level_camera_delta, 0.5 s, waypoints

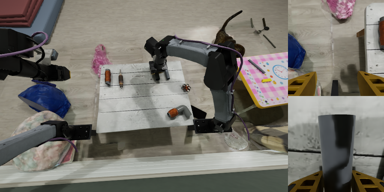R 95 591 388, -2 100 8, 99 1 16, 30. L -384 434 260, -3 92 40, 100 1 6, 50. Camera 615, 2 94 34, 100 -2 0

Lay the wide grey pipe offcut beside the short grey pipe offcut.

R498508506505501499470 L500500500500500500501
